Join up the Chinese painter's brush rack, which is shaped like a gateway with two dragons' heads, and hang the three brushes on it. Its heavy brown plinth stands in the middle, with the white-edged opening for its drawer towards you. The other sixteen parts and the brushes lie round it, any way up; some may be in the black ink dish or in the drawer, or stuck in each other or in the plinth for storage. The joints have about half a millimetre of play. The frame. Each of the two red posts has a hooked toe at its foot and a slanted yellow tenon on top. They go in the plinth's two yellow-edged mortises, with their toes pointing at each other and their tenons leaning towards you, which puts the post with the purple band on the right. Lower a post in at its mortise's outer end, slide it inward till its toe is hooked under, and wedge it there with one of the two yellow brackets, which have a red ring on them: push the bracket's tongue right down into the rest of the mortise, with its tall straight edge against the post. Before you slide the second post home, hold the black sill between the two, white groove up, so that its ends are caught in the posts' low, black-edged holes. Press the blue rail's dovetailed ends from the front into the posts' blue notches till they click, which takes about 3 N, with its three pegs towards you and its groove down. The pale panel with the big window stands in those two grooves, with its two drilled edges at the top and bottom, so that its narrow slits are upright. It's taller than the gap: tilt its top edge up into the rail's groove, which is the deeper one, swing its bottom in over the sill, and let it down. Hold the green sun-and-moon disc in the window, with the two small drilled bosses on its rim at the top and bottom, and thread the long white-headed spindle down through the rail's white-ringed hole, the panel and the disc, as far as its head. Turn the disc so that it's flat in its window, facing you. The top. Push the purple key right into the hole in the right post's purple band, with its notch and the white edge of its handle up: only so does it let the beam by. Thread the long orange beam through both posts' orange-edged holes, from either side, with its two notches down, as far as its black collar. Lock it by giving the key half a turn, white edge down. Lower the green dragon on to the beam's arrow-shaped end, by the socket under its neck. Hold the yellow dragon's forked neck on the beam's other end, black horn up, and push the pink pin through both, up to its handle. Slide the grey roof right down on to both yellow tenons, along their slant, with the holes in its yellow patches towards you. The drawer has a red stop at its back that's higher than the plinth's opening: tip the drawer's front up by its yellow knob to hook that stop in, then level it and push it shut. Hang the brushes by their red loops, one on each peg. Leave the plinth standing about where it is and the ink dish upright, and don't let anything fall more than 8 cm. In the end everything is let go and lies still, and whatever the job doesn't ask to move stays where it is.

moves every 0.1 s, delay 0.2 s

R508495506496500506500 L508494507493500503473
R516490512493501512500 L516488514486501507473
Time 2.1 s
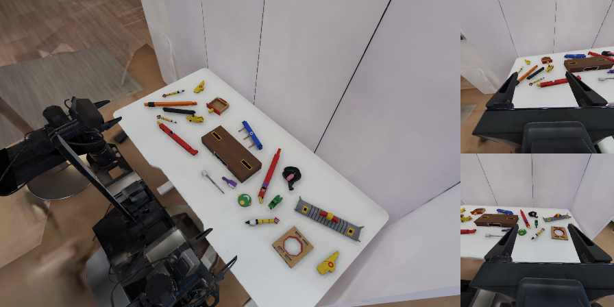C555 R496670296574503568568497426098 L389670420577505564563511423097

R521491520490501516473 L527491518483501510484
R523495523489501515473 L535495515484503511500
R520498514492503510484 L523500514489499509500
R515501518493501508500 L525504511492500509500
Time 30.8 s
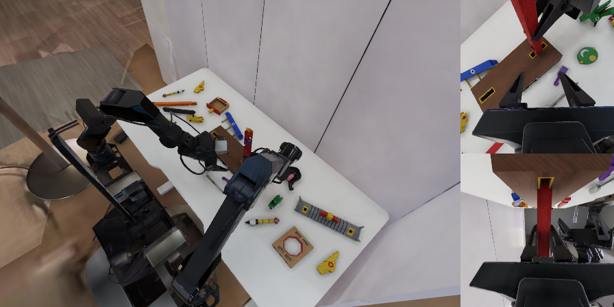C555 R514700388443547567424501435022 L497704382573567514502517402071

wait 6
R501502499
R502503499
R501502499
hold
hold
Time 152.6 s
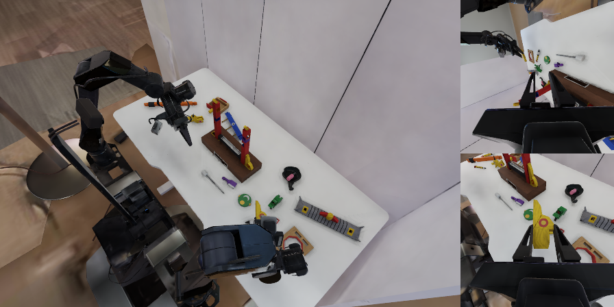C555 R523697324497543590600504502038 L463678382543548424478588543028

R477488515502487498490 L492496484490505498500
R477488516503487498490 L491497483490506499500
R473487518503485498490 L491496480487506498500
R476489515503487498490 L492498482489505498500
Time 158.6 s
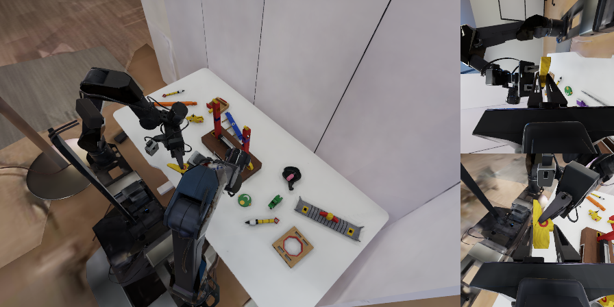C555 R461677357418536545546493589038 L460676356531515406488599512012

L501500500501500500489
hold
hold
hold
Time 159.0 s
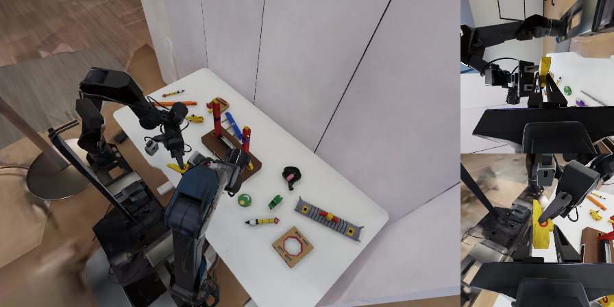C555 R461677357418536545546493589038 L460676356531516406487598512012

hold
R500500500501500500514
R500500500501500500514
R500500500500500500512
hold
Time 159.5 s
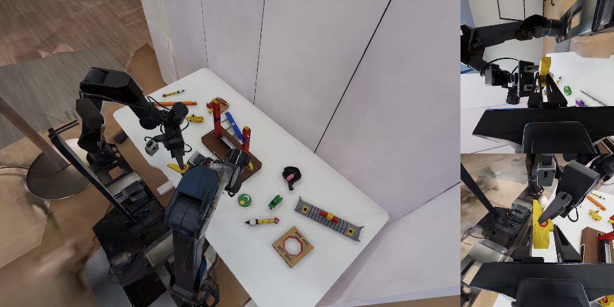C555 R461676357418535546546491589049 L460676356531516406487598513011

hold
hold
hold
hold
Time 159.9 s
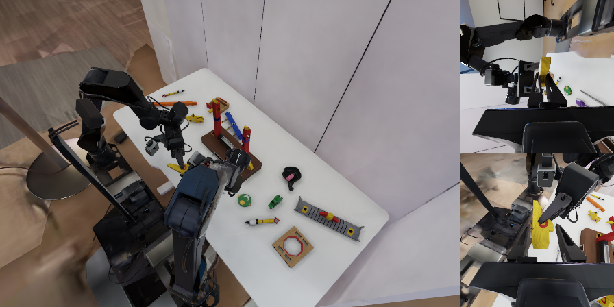C555 R461677357418535545546492589050 L460676356531516406487598513011

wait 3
R511496495
R521492490500501500500
R520494495499503500500
R518495495
R516495493
R518495493
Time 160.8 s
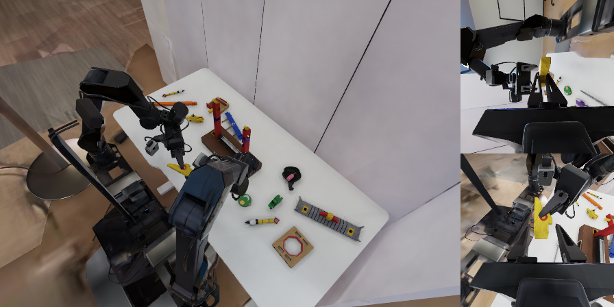C555 R466674353418536545545491589050 L460676356531516406487598513012

R512497497
R510498497
R509498496
R510498497
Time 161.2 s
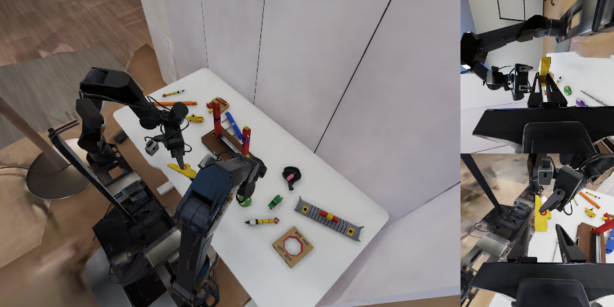C555 R471672351418536545545491589050 L460676356531516406487598513012

R509498498
R509498497
R509498497
R509498497
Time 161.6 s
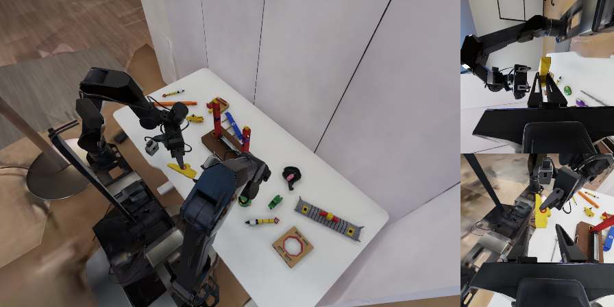C555 R474671350418536545545492589050 L460676356531516406487598513012

R506500499
R503501500
hold
hold
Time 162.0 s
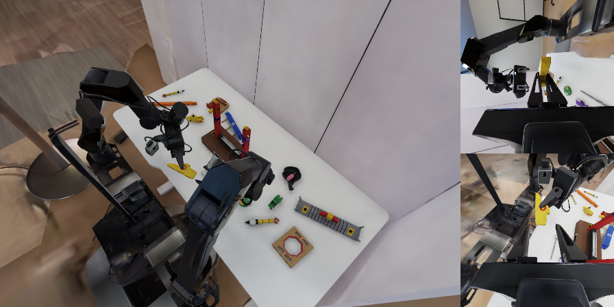C555 R475671349418536545546492589050 L460676356531516406487598513012

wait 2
R502497505500503499500 L495497510499497504490
R503494510499505497500 L490494520498494508490
R504498520499510495520 L487496529498491512490
R505503528499514494520 L487500533498489515490
R503507531500514494511 L489504533498488516490
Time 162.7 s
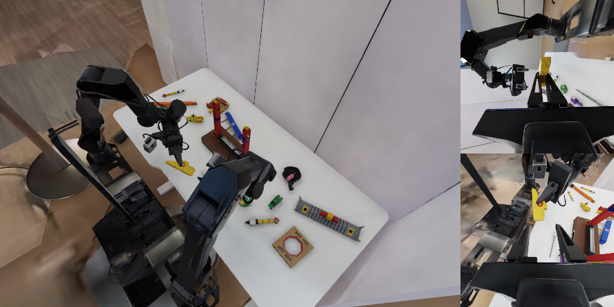C555 R478671354424539552555495583059 L457675362536518408478597510012

R503509531499514494500 L491505532498488516490
R502512532498514494500 L494506531497488516490
R501514533498514494500 L497506531497488515490
R498509520499507497500 L499504521499492509490
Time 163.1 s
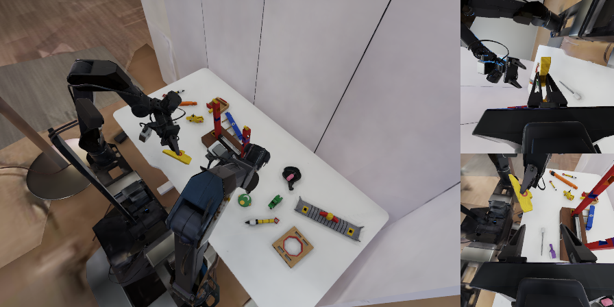C555 R482675367442547566572493569069 L454677373544523413456590502012

R498510520498507497500 L500504520499492509490
R502514528496513496500 L501505524499490512490
R498510521498508497500 L501504520499492509490
R497510521498507497500 L503504520499493509490
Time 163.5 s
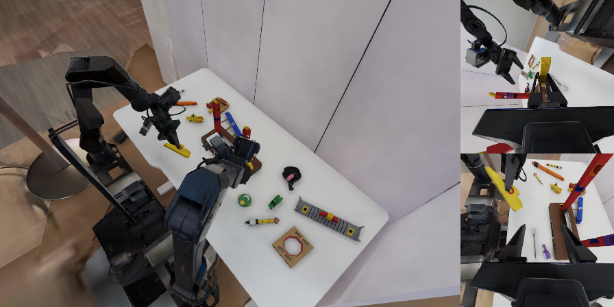C555 R484678377457553573583490555069 L453680382549529418441581494012

R502512528497511496500 L504507523498491513490
R499510523499507497500 L504506520498492510490
R498511524499508498500 L504507520498492510490
R502514530497513497500 L505508523498491512490
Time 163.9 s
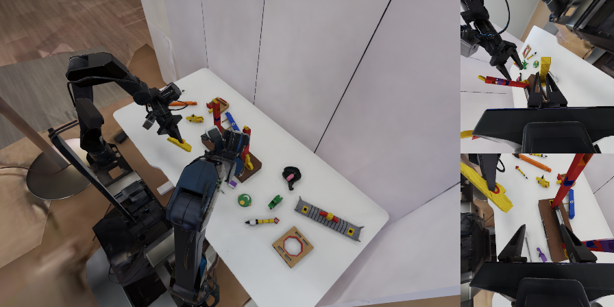C555 R484683386469557576588488545069 L454682389553534422432572486012

R498511525498508497500 L505506520499492509490
R497513525498507497500 L507507519499493509490
R501514529497511496500 L508508521498492512490
R498511527498508497500 L507508520498492511490
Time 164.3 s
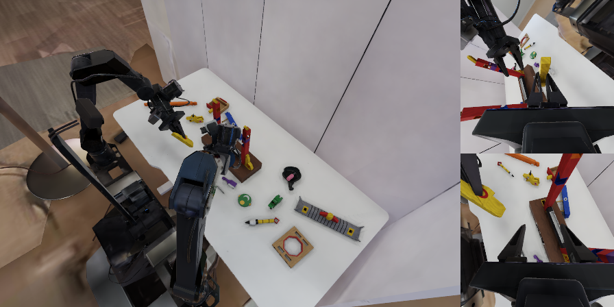C555 R487687395484561578594486531069 L455684395555540427425562478012

R496515526498507498500 L508507519499492510490
R500518529497509497500 L509508520499492511490
R498518528497507498500 L509507519499493510490
R496511516 L512509522498491512490
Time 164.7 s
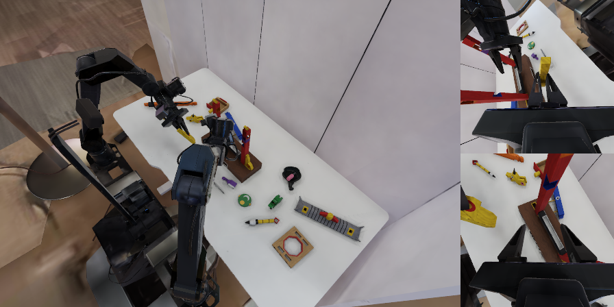C555 R488692406499563577597481517069 L458687402555548432419549469012

R497503506 L515511526498489514490
R498500501 L519513529498489515490
R498498501 L520513528498489516490
R498499500 L523514527498489516490
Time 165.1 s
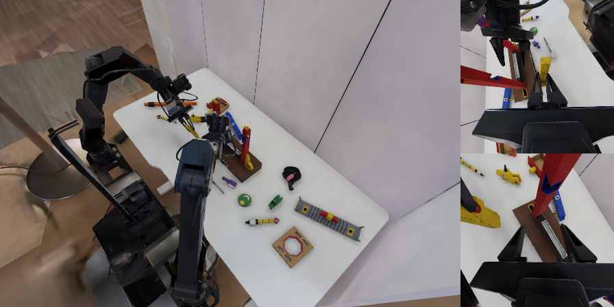C555 R488696410501565576597482515069 L463691411554556437416533456011

R498499500 L524514527498489515490
R498499500 L516509518499493508490
R498499500 L515508514499494507490
L516508512498494509490
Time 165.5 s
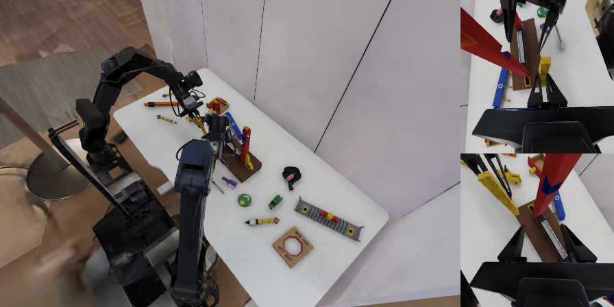C555 R487696410500565576597482515069 L472695420551564443418516445012

L518509513499495508490
L513510510499496507490
L511508506500497505490
L510506504500497503490
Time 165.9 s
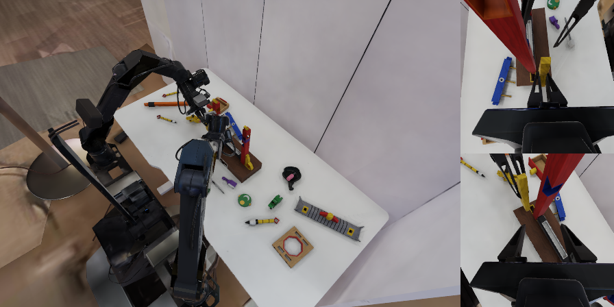C555 R487696410500565576597482515069 L477698424548569445421505439012

L508506503500498503490
L507506503500498503490
L507506503499498503490
L506505503
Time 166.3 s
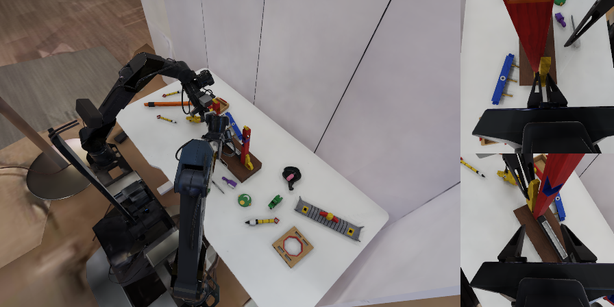C555 R487696410500565576597482515069 L480700426547570446423502436012

L506506503500498503490
L504504502
L502502500
hold
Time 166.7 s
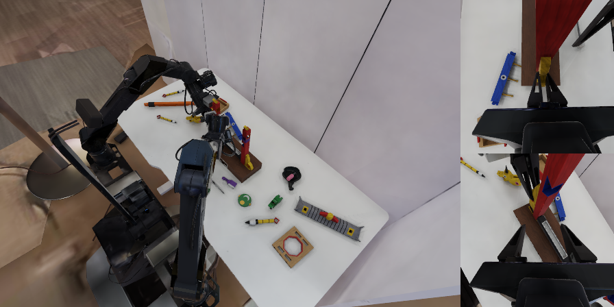C555 R487696410500565576597482515069 L482701427546571447424500435012

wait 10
L500502500499500499490
L500504499
L499506500498501499490
L499506500
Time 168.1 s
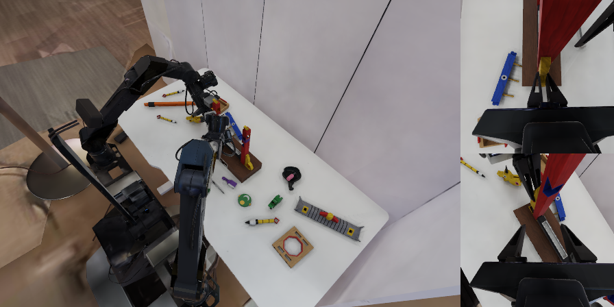C555 R487696410500565576597482515069 L482702427546572447424500434012

L500506500
L500506500
L500506500
L499506500
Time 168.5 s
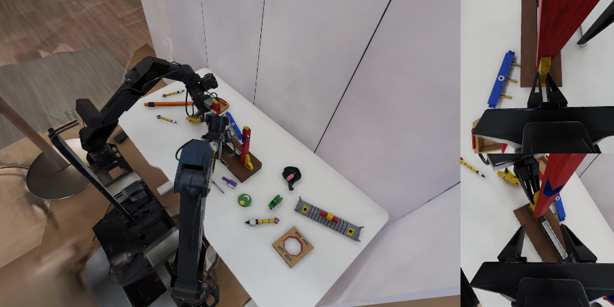C555 R487696410500565576597482515069 L482705426546571446424499435012

L499504500
hold
hold
hold
